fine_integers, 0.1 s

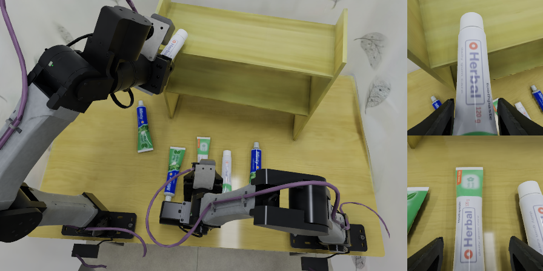R 160 29 38, 84 0 -55, -1 -100 -2, 56. L 286 119 387, 66 -30 -69, -42 -91 0, 37. Camera -102 2 893, 41 4 -91, 5 -100 -2
15995,2939,3778,-27571,237,-14866,5636,28575,11856,38670,26758,-5935,11548,3672

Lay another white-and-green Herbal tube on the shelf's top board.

17133,3142,1239,-27525,-244,-14962,5557,33045,9651,40015,26181,-5906,12273,2976
